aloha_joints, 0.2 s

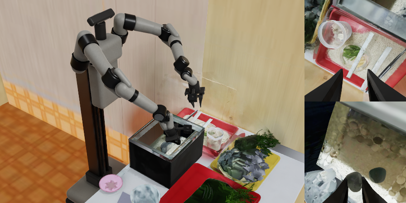R joints -67 13 -94 -53 102 28 -6, 508 -29 117, 23 41 -88, 47 -84 -27, 18. L joints -69 32 -66 -91 19 67 -42, 526 124 271, 24 0 -97, -89 -39 -22, 33. Camera 1196 -1263 1337, -47 68 -56, 82 57 0
[-1.205, 0.556, -1.145, -1.595, 0.335, 1.161, -0.727, 0.37, -1.172, 0.229, -1.648, -0.930, 1.787, 0.493, -0.109, 0.20]

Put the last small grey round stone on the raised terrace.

[-1.205, 0.556, -1.145, -1.595, 0.335, 1.161, -0.727, 0.37, -1.115, 0.183, -1.635, -0.906, 1.795, 0.406, -0.019, 0.15]
